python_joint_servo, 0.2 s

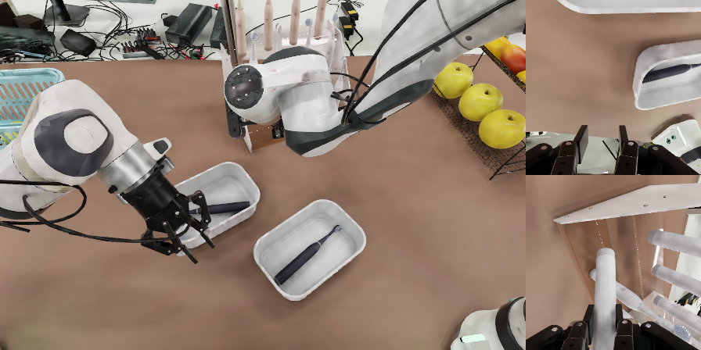R joints 28 26 20 -112 -70 131 5, 536 -132 155, 62 -24 -75, 79 11 61, 24. L joints -72 2 11 -143 -72 139 -32, 156 41 178, -41 -54 -74, 57 -78 26, 39. Camera -111 -69 769, 59 -1 -80, -2 -100 0
right.servo_j([0.482, 0.448, 0.358, -1.957, -1.214, 2.279, 0.087])
right.gripper.move(0.024)
left.servo_j([-1.263, 0.036, 0.194, -2.494, -1.250, 2.431, -0.559])
left.gripper.move(0.039)

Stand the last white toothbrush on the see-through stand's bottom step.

right.servo_j([0.464, 0.437, 0.361, -1.981, -1.286, 2.340, -0.121])
right.gripper.move(0.000)
left.servo_j([-1.265, 0.042, 0.193, -2.486, -1.251, 2.434, -0.558])
